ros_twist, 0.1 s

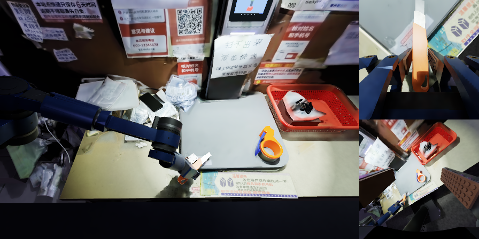R 249 -508 540, 57 -1 -82, -52 -78 -36, 75. L 285 -55 74, 25 -30 -92, -76 -65 1, 30. Base. Head 0 53. Camera 23 1 760, 60 -1 -80, -1 -100 0

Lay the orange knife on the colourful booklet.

right_twist: {linear: {x: 0.000, y: 0.000, z: 0.000}, angular: {x: 0.00, y: 0.00, z: 0.00}}
right_gripper: {position: 0.075}
left_twist: {linear: {x: -0.130, y: -0.273, z: -0.015}, angular: {x: -0.07, y: -0.02, z: -0.60}}
left_gripper: {position: 0.023}
cmd_vel: {linear: {x: 0.000, y: 0.000}, angular: {z: 0.00}}
head: {pan: 0.00, tilt: 0.00}
